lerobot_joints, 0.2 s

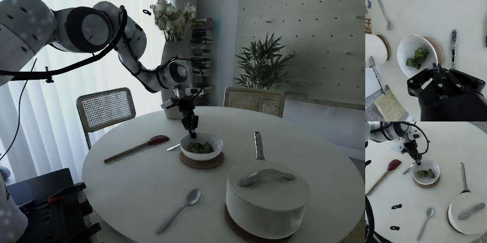R joints 17 51 -2 -75 -25 114 36, 688 99 64, -7 -43 -90, 12 89 -44, 9. Camera 173 -576 487, 52 76 -39, 82 -57 -1
{"j1.pos": 16.8, "j2.pos": 51.3, "j3.pos": -1.6, "j4.pos": -75.5, "j5.pos": -25.0, "j6.pos": 113.7, "j7.pos": 35.8, "grip.pos": 10}

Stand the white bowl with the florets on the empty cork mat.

{"j1.pos": 17.1, "j2.pos": 53.2, "j3.pos": -1.9, "j4.pos": -73.9, "j5.pos": -25.4, "j6.pos": 113.9, "j7.pos": 36.3, "grip.pos": 0}
